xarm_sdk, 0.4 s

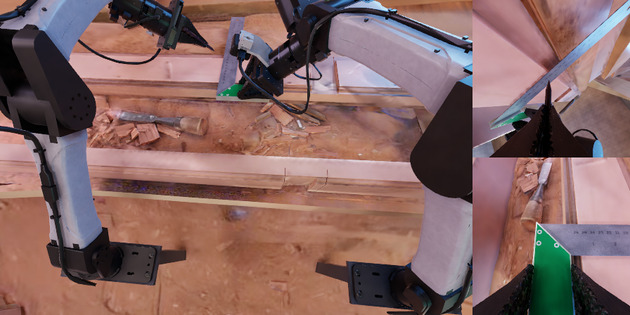R 390 40 122, -8 72 -69, 99 -2 -13, 40. L 496 145 151, 9 -76 -64, 78 -35 52, 6. Camera 46 12 569, 36 7 -93, 8 -100 -4
right.set_servo_cartesian([390.4, 39.7, 122.5, -169.0, -44.9, 80.8])
right.set_gripper_position(366)
left.set_servo_cartesian([496.0, 145.2, 150.6, 141.3, 34.4, 41.9])
left.set_gripper_position(53)

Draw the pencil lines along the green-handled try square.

right.set_servo_cartesian([409.9, 27.2, 106.1, -173.5, -41.5, 80.4])
right.set_gripper_position(0)
left.set_servo_cartesian([504.6, 141.7, 144.4, 141.8, 34.3, 42.5])
left.set_gripper_position(0)
